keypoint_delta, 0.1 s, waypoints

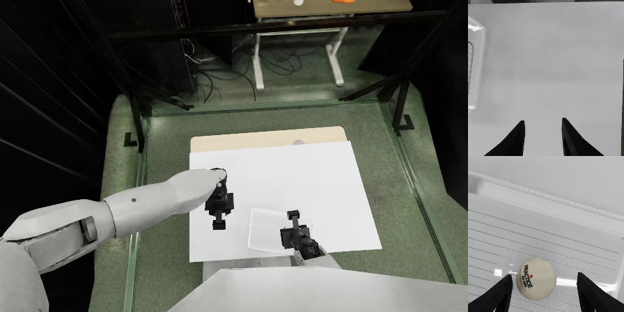R 218 994 97, -6 91 42, 99 -1 15, 58. L -61 905 150, 1 94 -33, -100 -1 -4, 32. Base. Camera 1043, -1 92 40, 100 1 0

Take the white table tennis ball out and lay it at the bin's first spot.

R503505500492499498501501500 L500500500496500500505500501 B500500500
